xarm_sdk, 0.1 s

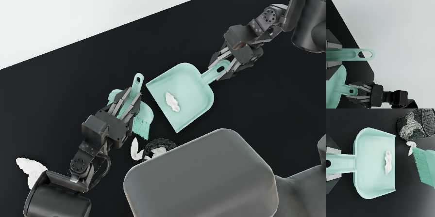R 367 -239 61, -11 67 -73, 99 17 0, 30. L 356 -2 152, 59 -78 -18, -80 -60 0, 19. Camera 45 48 1128, 25 -10 -96, -38 -93 0
right.set_servo_cartesian([366.7, -238.9, 61.5, 179.8, -42.9, 99.8])
right.set_gripper_position(242)
left.set_servo_cartesian([355.7, -2.2, 151.8, -179.1, -79.7, -53.8])
left.set_gripper_position(152)

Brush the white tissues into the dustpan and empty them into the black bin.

right.set_servo_cartesian([365.9, -237.0, 61.4, 179.8, -42.9, 100.0])
right.set_gripper_position(0)
left.set_servo_cartesian([335.2, 23.2, 152.4, -179.0, -79.7, -50.9])
left.set_gripper_position(0)
